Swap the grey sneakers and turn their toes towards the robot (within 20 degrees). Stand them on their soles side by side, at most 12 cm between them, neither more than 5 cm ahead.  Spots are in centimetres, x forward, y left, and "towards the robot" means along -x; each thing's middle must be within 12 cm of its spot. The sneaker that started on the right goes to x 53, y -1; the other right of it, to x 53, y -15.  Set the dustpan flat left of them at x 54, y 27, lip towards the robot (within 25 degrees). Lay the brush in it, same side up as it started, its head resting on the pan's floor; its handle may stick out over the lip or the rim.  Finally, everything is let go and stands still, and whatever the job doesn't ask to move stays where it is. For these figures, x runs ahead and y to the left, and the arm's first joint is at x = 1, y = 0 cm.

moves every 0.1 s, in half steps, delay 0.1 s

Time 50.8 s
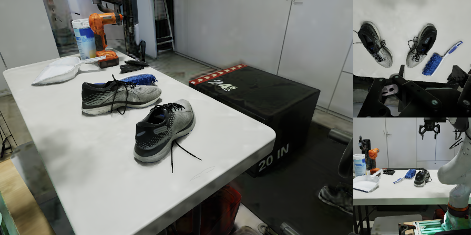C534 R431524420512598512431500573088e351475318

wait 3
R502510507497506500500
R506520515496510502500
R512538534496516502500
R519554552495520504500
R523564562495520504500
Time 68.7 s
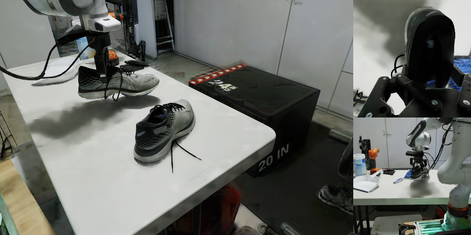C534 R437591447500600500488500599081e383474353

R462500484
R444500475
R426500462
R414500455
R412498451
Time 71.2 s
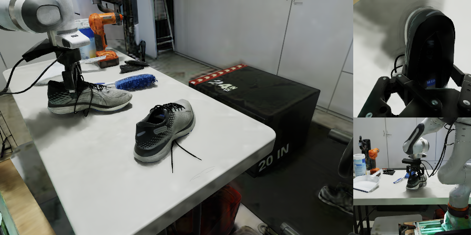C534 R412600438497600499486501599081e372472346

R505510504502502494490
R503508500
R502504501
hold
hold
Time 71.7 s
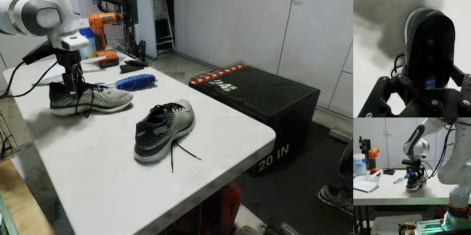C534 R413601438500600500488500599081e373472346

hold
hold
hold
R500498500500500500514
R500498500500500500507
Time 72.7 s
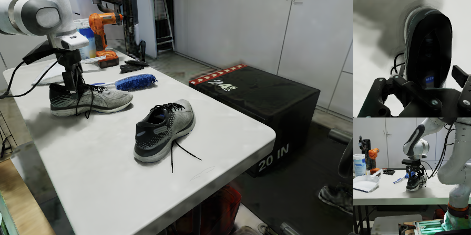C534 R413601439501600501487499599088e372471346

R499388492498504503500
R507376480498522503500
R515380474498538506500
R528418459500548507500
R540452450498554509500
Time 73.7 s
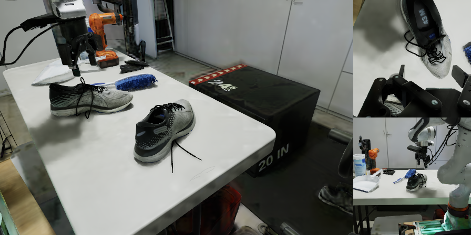C534 R428578430504600501533498595088e363471335

R548506436500558510500
R548504436501558508500
R548504436501558508500
R549504437501558508500
R549504437501558508500
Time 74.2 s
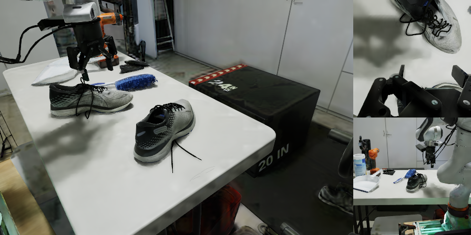C534 R441578420503600500564498577088e364471336

R551504438500556507500
R550506440500556507500
R551506441500556507500
R555506444500558507500
R559508444500558507500
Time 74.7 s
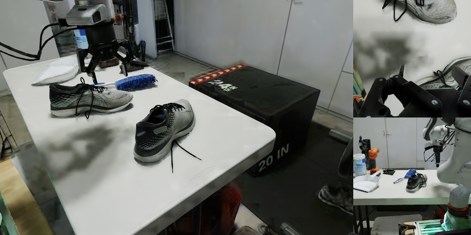C534 R453577410503600501587497549088e365471336

R562508447500556507500
R567508447500556507500
R570508450500556507500
R570508450500556507500
R572508451500556507500
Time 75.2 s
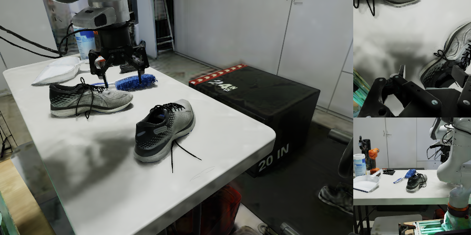C534 R464577399503600501599497514088e368471337

R570510453500554507500
R565510456500548507500
R554510465500540507500
R544510471500534507500
R535508476498530506500
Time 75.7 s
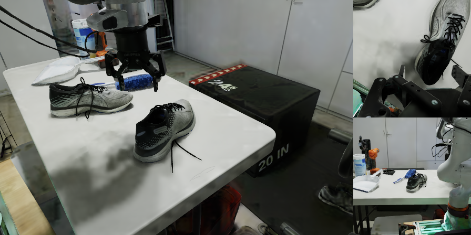C534 R475577391503600501598498482088e373471339

R531508478498526506500
R526508482498522506500
R523508482500518507500
R519508484500514507500
R518508483500518507500
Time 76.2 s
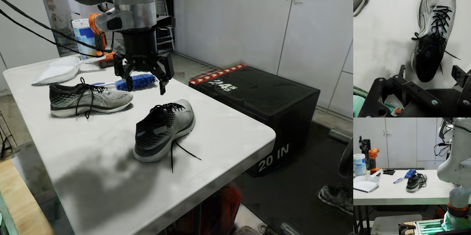C534 R480578388503600500595497468088e376471339

R518508483500524507500
R518508483500526507500
R512508487500520507500
R510508490500512507500
R506508492500506507500
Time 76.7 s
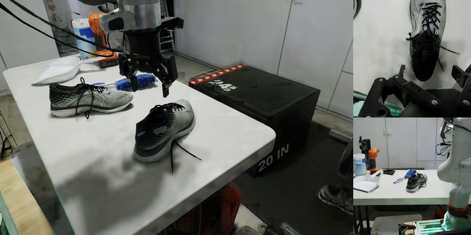C534 R482578387503600501590498456088e378471339

R503508492500502507500
R503508492498502506500
R503508492498502506500
R502506494498502506500
R502504497
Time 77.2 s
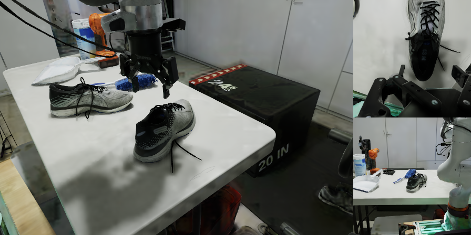C534 R483578386502600500589499454088e379471340

hold
hold
hold
hold
hold
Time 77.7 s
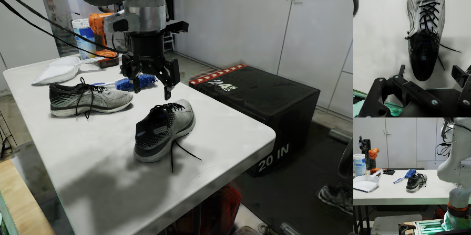C534 R483578386500600500589500454088e381471340

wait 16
R502510501
R508518503
R508542503
R509564504503498500500
R512586504
R514596505
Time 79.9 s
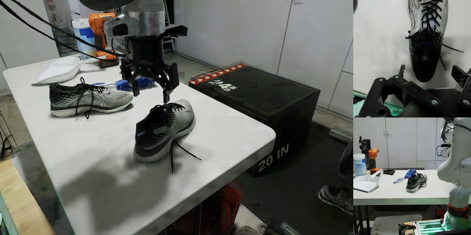C534 R482582385499600499589500454088e382471340

R515576506
R515568506
R516558509
R516552509
R514546508
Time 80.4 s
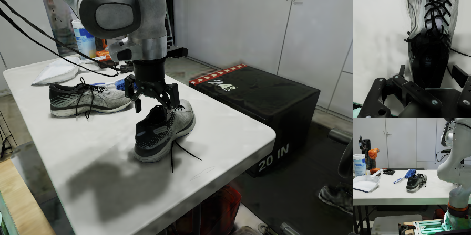C534 R482595385498600500589501454088e387472342

R514540508
R514536508
R514534508
R512534507
R512530507
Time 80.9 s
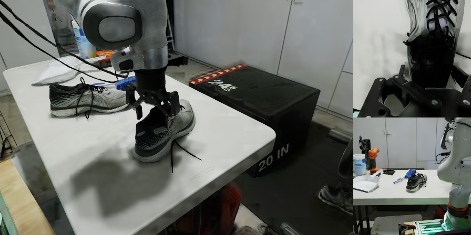C534 R483600385498600500589501454088e390473343

R512530507
R512528507
R512524507
R511522508
R510518507
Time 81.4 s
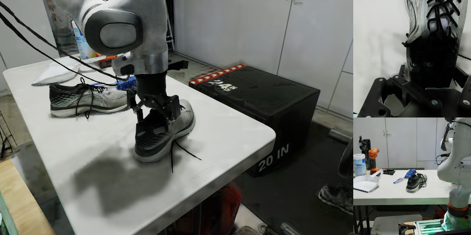C534 R483602385499600500589501455088e392474343

R510518507
R510518507
R510518507
R508514506
R505510506
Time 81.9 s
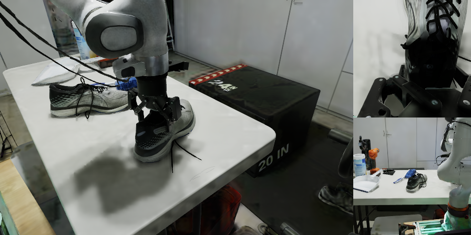C534 R484604386499600500589501455088e393474343

R504502505
R502498504
R500496503
R500494503
R502494501
R502496501
R502496501
R502496501
R502496501
R500496500
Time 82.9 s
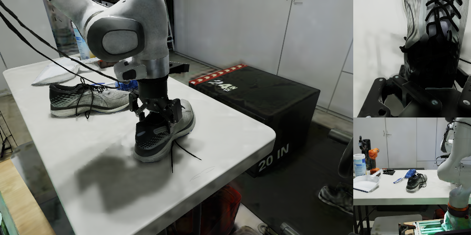C534 R484605386500600501589500455088e394474344

hold
hold
hold
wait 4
R498500499499500502460
R497500500499500502460
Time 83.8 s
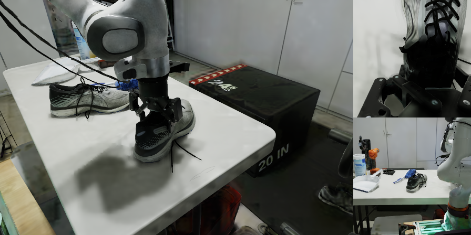C534 R485604386500600501589500455087e394474344

R497502500499500502460
R497502500499500502460
R497480500499500502460
R497460500
R497436500
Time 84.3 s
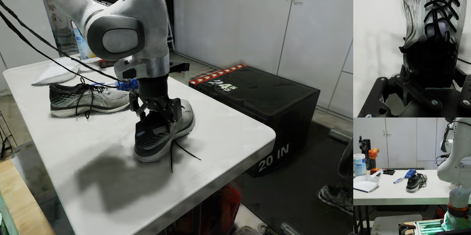C534 R484604386500600500589500455085e393474343

R502416501
R505428504
R505448504
R502472504
R502486504
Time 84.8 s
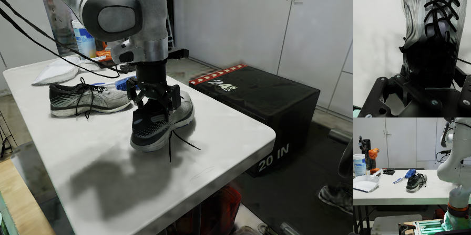C534 R484595386500600499589500455085e388473342

R504492505
R504492505
R504492505
R504494505
R502496504
hold
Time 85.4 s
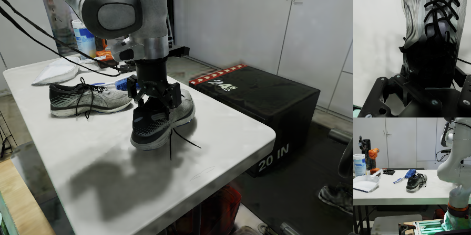C534 R484594386500600500589500454085e388473342

hold
hold
hold
R498500499500474500490
R498500499500450500490
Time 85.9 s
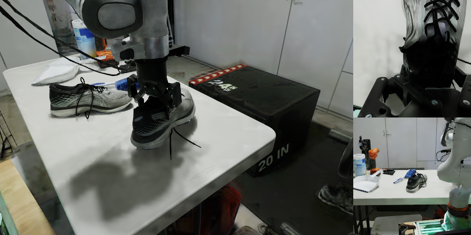C534 R484593386500600500590500456085e388473342

R498500499500422500490
R500500500500402500490
R500500500500392500490
R500500500500386500490
R498500499500384500490
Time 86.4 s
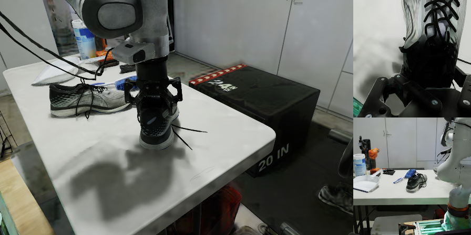C534 R484593386500600500600500509085e388473342

R500500497498384499490
R500500497498384499490
R500500497498382499490
R500502497498392499490
R501502496498404499490
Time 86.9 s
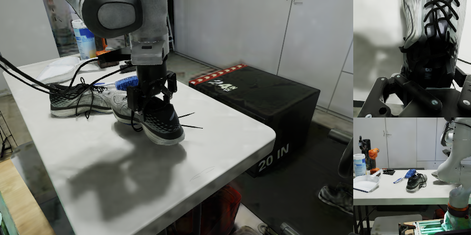C534 R484593387499600501561500579085e388473342

R501502506498424499490
R500502513498440499490
R498502536498446499490
R498502553498446499490
R497504570498446499490
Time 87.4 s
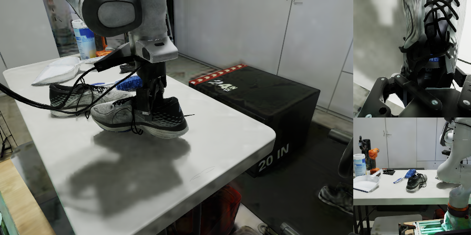C534 R483593389500600501526499597085e388473342

R497508580498444499490
R497512585497444500490
R498514586497444500490
R501514586494446501490
R505514584494446501490
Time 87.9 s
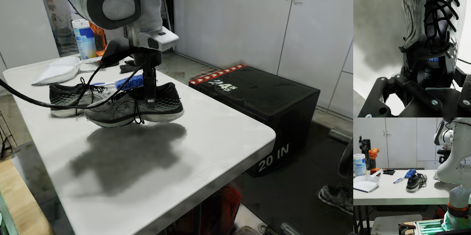C534 R481591405500600502491498600085e390473345

R506514582496444499490
R509516579494444498490
R512516554494460498490
R512524544494460498490
R512532537494456498490
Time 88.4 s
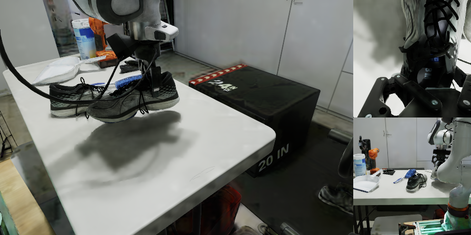C534 R479592420499600503460497592085e394476350

R512530524494466498490
R514538515494478498490
R514540508494486498490
R515542504495490496490
R516542505496492495490
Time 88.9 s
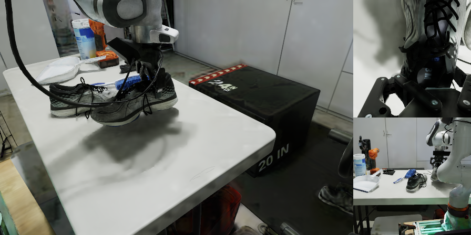C534 R478595423498600502446497584085e398477352

R517538508496494495490
R517532508498496493490
R517530508498496493490
R517532508498496493490
R517534508498496493490
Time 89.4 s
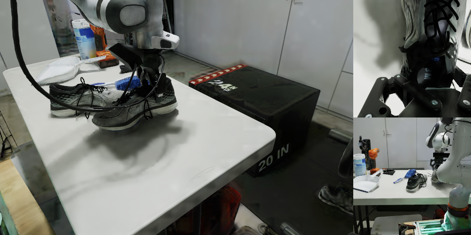C534 R478599423497600501445498583085e400478353

R515530506500498493490
R515524506500498493490
R514520505500498493490
R512516504498498493490
R512516504498498493490
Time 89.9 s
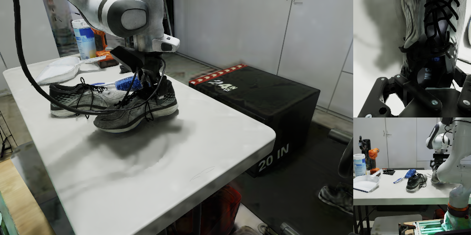C534 R479601423497600501445498583085e401479354

R512516504498498493490
R509516504
R505512504
R503506502
hold
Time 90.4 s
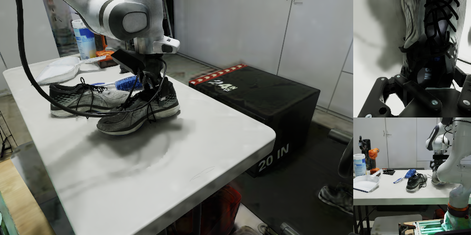C534 R480603424500600500443500582085e402480354

R501498498
R502496497
R502496497
R502496497
R501496498
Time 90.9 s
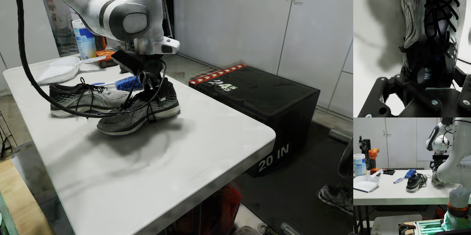C534 R480604424500600500444500583085e403480354

hold
hold
hold
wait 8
R498498496500500500514
R498498496
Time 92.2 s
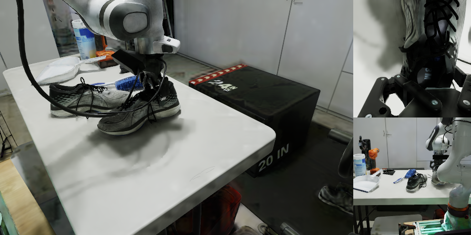C534 R481603424500600500444500583085e403480354

R497500498
R497500498
R495490496
R492480497
R492436497
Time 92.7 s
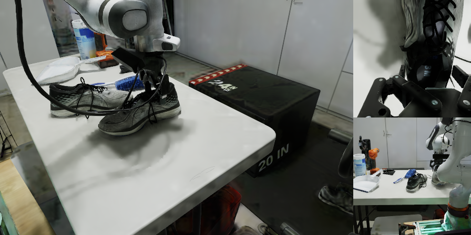C534 R481601424501600500444500583089e401479354

R494398498
R482376504500504503500
R468372509502508504500
R442410517504512505500
R420448523504516505500
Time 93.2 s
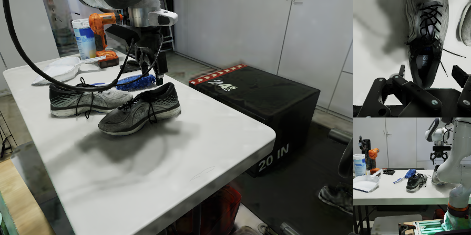C534 R480583423502600498445503584089e393475350

R405484527504518505500
R395506527504520505500
R390512523504520505500
R390512520505520504500
R393508520505522504500
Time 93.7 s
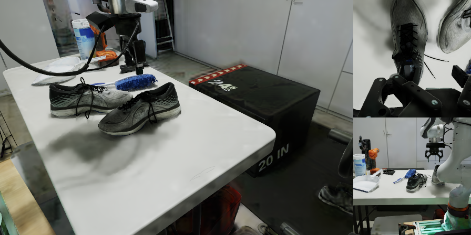C534 R465577427501600498453503588089e384473348

R393506520506522502500
R394506521506522502500
R396506522506520502500
R396506522506520502500
R398508523506520502500
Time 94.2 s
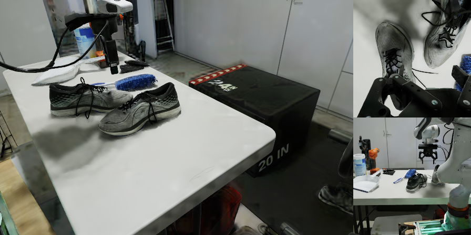C534 R446577431501600497463503593089e374471345

R398508523506522502500
R398506523509522502500
R400506523509520502500
R409504522509518502500
R426504519507516500500
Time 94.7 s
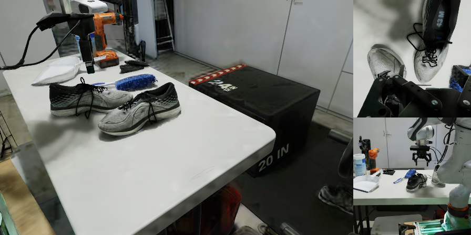C534 R429577434501600497474503596088e367471342

R437506518506514502500
R447506518508514503500
R452506517508512503500
R458506516508510503500
R462506514508510503500
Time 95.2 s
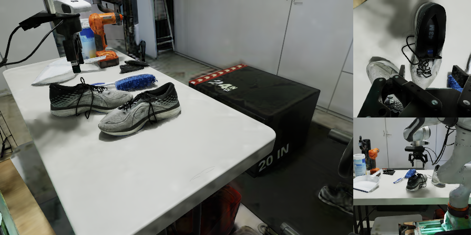C534 R419577436502600497480503598088e362471339

R466506515506508505500
R469506514506508505500
R468506516506510505500
R466506515506512505500
R469504514506510505500
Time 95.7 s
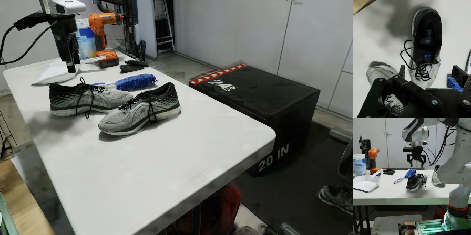C534 R416578437502600497484503599088e361471339

R474504511506506505500
R480504510506504505500
R483504510506504505500
R483504510506504505500
R483504510506504505500
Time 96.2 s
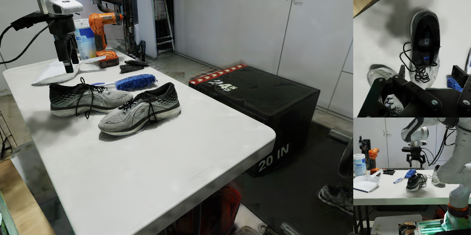C534 R414578437502600497486503599088e360471339

R487504508508504503500
R492502507506502502500
hold
hold
hold
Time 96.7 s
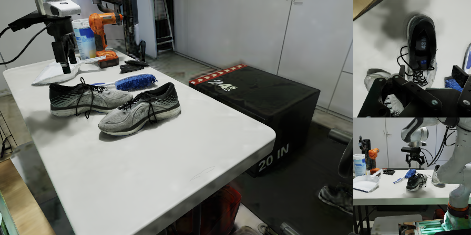C534 R412578438500600500487500599088e360471338

hold
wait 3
R500508500
R501516498
R501536498
R500556500
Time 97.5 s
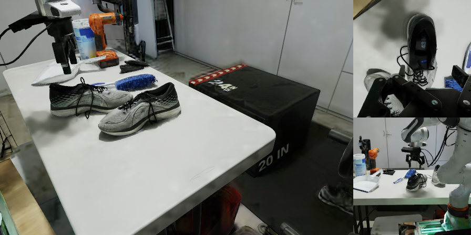C534 R412579438500600501488499599088e360471338

R499574502
R499582504
R498566506
R500558507
R502550507
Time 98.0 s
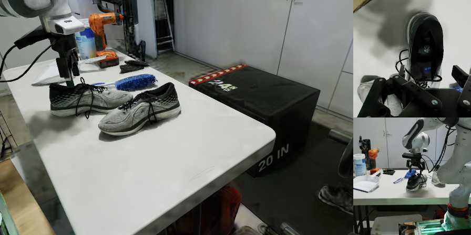C534 R412590437499600502488498599088e363471341

R504544508
R504538505
R506534505
R508530503495500496500
R508528503495500496500
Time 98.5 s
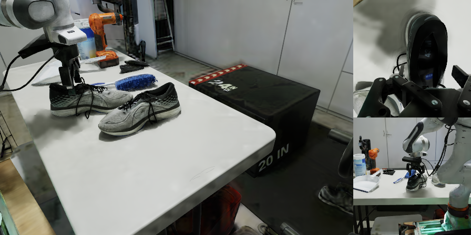C534 R411597437498600502488498599088e367471344

R508526503
R508522503
R508520503
R508520503
R508516503
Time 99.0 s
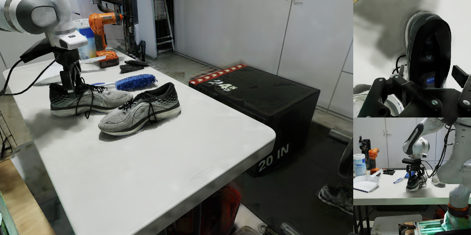C534 R411600437498600502488498599088e369471345

R508514503
R509510504
R509508504
R510508503
R508506503
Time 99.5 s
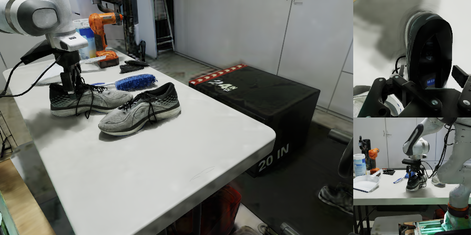C534 R411601438498600501488498599088e370472346

R508506503
R506504505
R506500505
R504498505
R501496506
